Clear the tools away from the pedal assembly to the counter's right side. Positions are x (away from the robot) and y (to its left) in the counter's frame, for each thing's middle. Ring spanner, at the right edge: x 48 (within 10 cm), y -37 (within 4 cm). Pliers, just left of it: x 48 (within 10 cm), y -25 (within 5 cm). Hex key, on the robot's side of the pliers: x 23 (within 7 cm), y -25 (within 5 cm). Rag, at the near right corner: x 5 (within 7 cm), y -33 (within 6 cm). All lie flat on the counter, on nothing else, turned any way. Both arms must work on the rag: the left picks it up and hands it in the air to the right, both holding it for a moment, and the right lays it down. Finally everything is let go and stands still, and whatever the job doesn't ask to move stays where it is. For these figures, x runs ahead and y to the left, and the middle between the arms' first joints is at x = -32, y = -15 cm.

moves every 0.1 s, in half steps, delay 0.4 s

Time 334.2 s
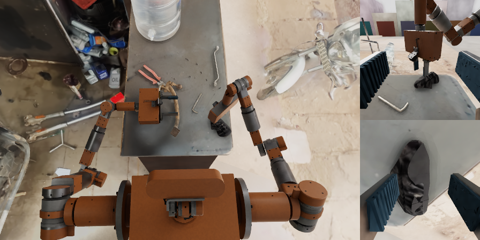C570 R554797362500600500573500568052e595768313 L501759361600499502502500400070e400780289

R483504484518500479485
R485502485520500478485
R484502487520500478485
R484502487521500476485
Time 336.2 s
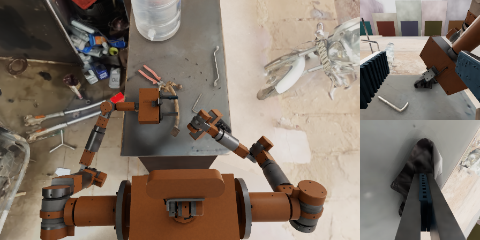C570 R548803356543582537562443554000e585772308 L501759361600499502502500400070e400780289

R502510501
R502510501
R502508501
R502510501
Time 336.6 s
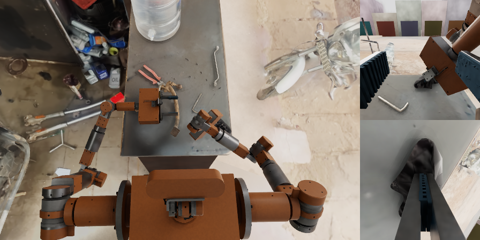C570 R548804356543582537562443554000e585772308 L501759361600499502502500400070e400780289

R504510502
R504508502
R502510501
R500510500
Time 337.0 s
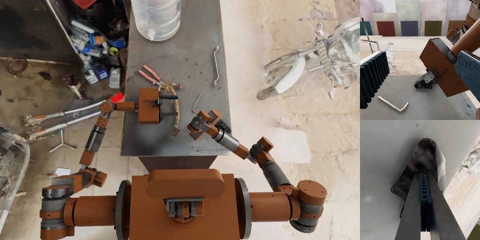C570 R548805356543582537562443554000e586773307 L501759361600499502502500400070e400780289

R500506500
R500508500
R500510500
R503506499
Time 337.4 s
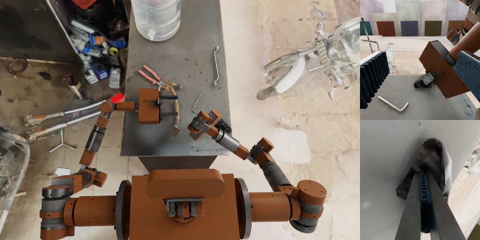C570 R548807357543582538562443554000e586773306 L501759361600499502502500400070e400780289

R500500500
R500500500
hold
hold
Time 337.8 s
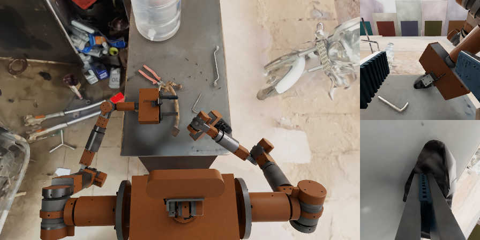C570 R548809357543582538562443554000e586774306 L501759361600499502502500400070e400780289

hold
R500500500500500500540
R500500500500500500540
R500500500500500500534
R500500500500500500523
R501502498500500500513
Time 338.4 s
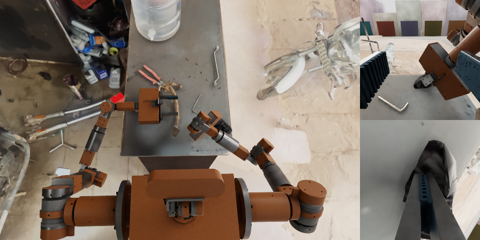C570 R548809357543582538562443553004e586774306 L501759361600499502502500400070e400780289

hold
hold
hold
hold
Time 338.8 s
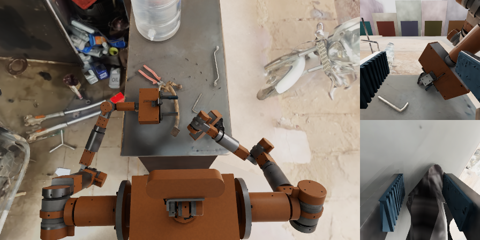C570 R548808358543582538562443554040e586773306 L501759361600499502502500400070e400780289

hold
hold
hold
hold
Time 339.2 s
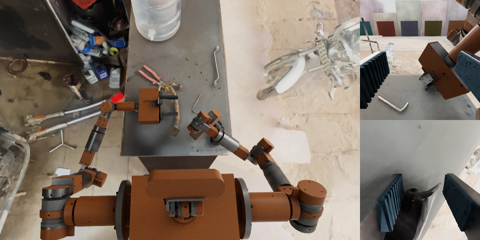C570 R548808358543582539562442553041e586773306 L501759361600499502502500400070e400780289

hold
hold
R496480494500500500509
R491458490500500500509
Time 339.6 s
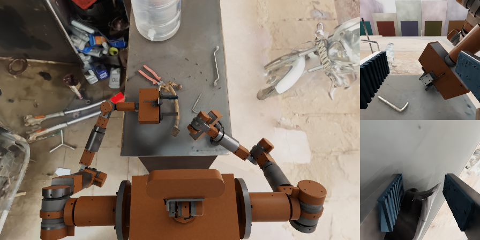C570 R548808358543582539562442553041e586773306 L501759361600499502502500400070e400780289

R485450489494496508500
R477446488489492515500
R486454492487488520500
R494464499484484528500
R501468503482486527500
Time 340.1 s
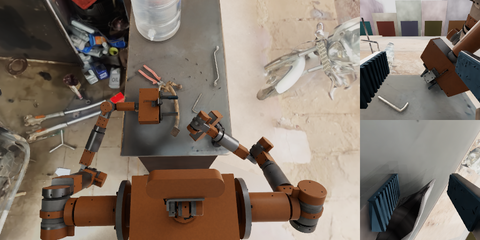C570 R548804355542583536562444555050e586772307 L501759361600499502502500400070e400780289

R503468503483486525500
R503466503483486523500
R504462506483488523500
R502478505492494514500
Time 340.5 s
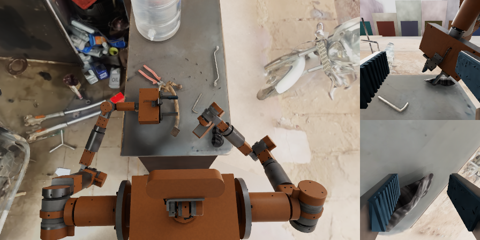C570 R544796353526592530564460566050e586771310 L501759361600499502502500400070e400780289

R501494503
hold
hold
hold
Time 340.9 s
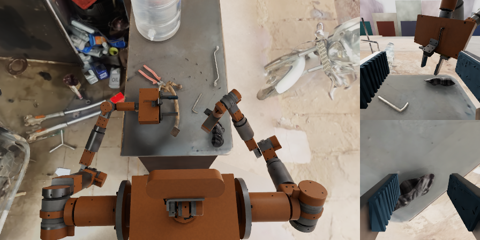C570 R545788354505598519562482577050e590769312 L501759361600499502502500400070e400780289

R504504500504508502492
R510508498507516503492
R511512494511522505490
R513514495513528506492
R511514494513528506500
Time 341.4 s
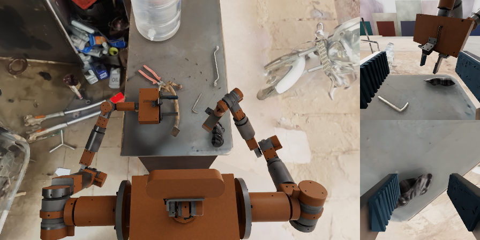C570 R545787354504598519563483576048e591769312 L501759361600499502502500400070e400780289

R511512496513528506500
R509512495513528506500
R509510495513528506500
R511510494513528506500
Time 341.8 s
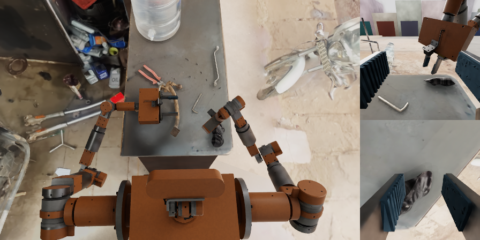C570 R547790353505596527576479562038e592773306 L501759361600499502502500400070e400780289

R509512495513528506500
R509512495513530506500
R511512494513530506500
R509512493513524506500
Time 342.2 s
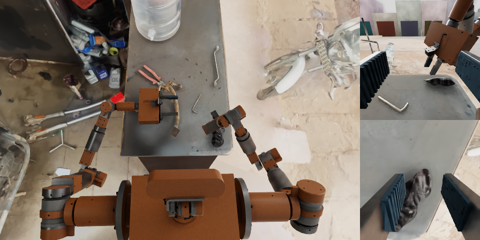C570 R550792353508593535589477540037e592777299 L501759361600499502502500400070e400780289

R507510494509520504500
R507508494507518503500
R503504497506508502500
R503504497504506502500
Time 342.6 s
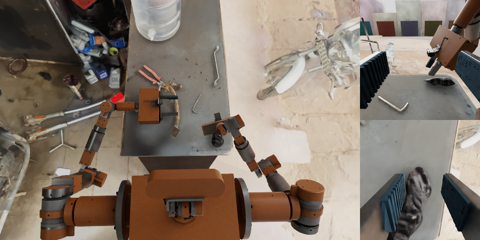C570 R552794352513589543596478517037e592781292 L501759361600499502502500400070e400780289

R507506499506512502500
R506508496506512502500
R503506497502508501500
Re491504490
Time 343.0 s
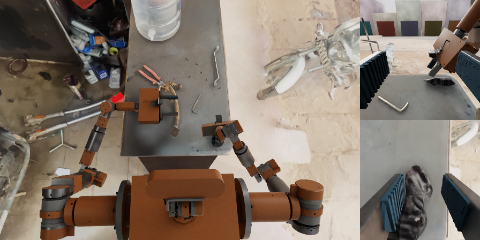C570 R553796351515587546598480505037e592783287 L501759361600499502502500400070e400780289

Re493502491
hold
hold
hold
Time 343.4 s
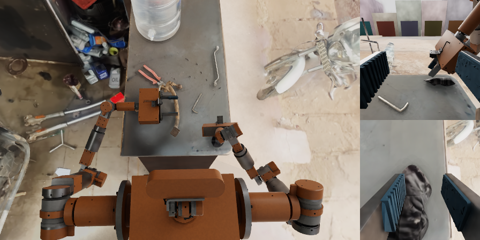C570 R555797351518586548598481498037e592784285 L501759361600499502502500400070e400780289

R500504500
R498508499
R498510499
R498510499
R498508499
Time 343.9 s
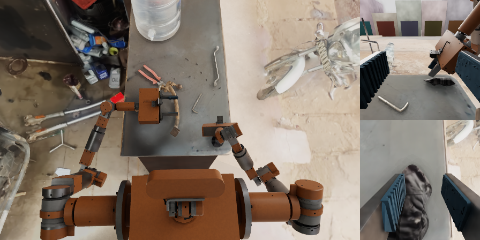C570 R554797351518586548598481498037e591784284 L501759361600499502502500400070e400780289

R498508499
R500510500
R500510500
R500506500
